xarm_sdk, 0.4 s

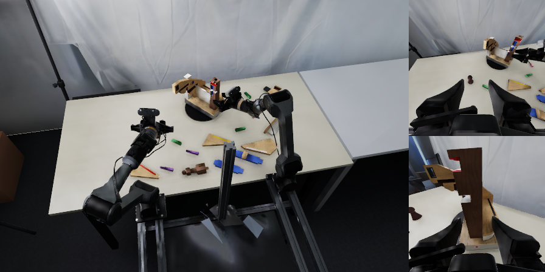R 480 -111 123, 75 61 -26, 63 -78 -1, 63. L 244 219 266, 84 -17 -51, -21 -98 -3, 48. Camera -560 166 1146, 62 -12 -78, -18 -98 0
right.set_servo_cartesian([480.2, -110.8, 123.4, -176.9, -75.0, 35.9])
right.set_gripper_position(548)
left.set_servo_cartesian([244.2, 219.4, 266.4, -176.3, -59.2, -15.5])
left.set_gripper_position(418)

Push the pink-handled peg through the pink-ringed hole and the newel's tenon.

right.set_servo_cartesian([468.8, -117.6, 120.0, -177.3, -73.6, 36.9])
right.set_gripper_position(551)
left.set_servo_cartesian([244.0, 219.3, 266.1, -176.3, -59.1, -15.5])
left.set_gripper_position(417)
